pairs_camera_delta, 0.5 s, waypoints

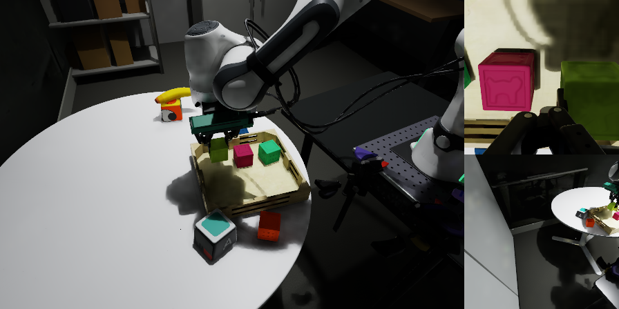R -41 -22 832, 0 71 70, -97 17 -18, 48. Camera 653, 0 -72 -70

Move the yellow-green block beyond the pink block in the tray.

position x=-6 y=+20 z=+23 rotation rx=-0.2 ry=-0.2 rz=-0.1 grip=-39
